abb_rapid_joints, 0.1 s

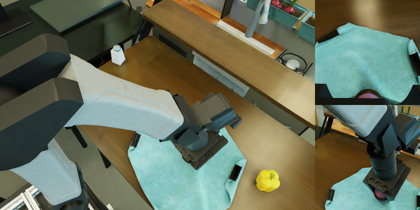R joints -20 93 46 -19 -5 -14, 288 -98 30, 41 -5 -91, -9 -100 1, 47. Camera 68 -212 619, 37 41 -83, 74 -67 0
MoveAbsJ [-19.9,93.1,46.0,-19.2,-5.5,-13.8], vmax, fine, tool0;
g_MoveTo 46.7;

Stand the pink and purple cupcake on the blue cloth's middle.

MoveAbsJ [-20.1,93.3,44.7,-17.5,-6.3,-13.9], vmax, fine, tool0;
g_MoveTo 1.6;
